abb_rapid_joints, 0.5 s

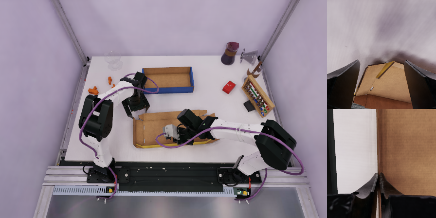R joints 54 84 44 -22 -19 -35, 148 -34 44, -3 58 -81, 100 7 1, 3. L joints -21 108 77 -54 -9 -48, 319 185 40, 16 11 -98, 46 -89 -3, 73. Camera -179 25 966, 49 2 -87, 1 -100 -2
T_ROB_R: MoveAbsJ [54.0,83.6,44.1,-21.6,-19.4,-35.1], vmax, fine, tool0;
T_ROB_R: g_MoveTo 2.6;
T_ROB_L: MoveAbsJ [-21.2,107.6,76.9,-53.6,-8.6,-48.0], vmax, fine, tool0;
T_ROB_L: g_MoveTo 73.3;

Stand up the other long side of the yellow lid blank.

T_ROB_R: MoveAbsJ [53.4,84.6,43.6,-19.2,-16.6,-33.2], vmax, fine, tool0;
T_ROB_R: g_MoveTo 0.0;
T_ROB_L: MoveAbsJ [-22.4,105.8,74.6,-58.3,-5.5,-48.2], vmax, fine, tool0;
